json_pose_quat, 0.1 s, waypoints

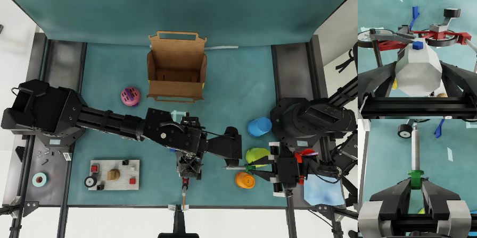R -171 -240 151, 0 69 -72, 100 -1 0, 11. L -115 -26 206, 0 0 -100, -100 3 0, 58. Camera -152 -1 784, 21 0 -98, 0 -100 0
{"right": {"position": [-0.171, -0.240, 0.151], "rotation": [0.263, -0.658, -0.654, -0.265], "gripper": 0.011}, "left": {"position": [-0.115, -0.026, 0.206], "rotation": [0.003, 0.695, -0.719, 0.000], "gripper": 0.058}}

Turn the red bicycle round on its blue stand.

{"right": {"position": [-0.171, -0.248, 0.157], "rotation": [0.260, -0.662, -0.655, -0.256], "gripper": 0.000}, "left": {"position": [-0.116, -0.027, 0.205], "rotation": [0.003, 0.555, -0.832, -0.001], "gripper": 0.017}}
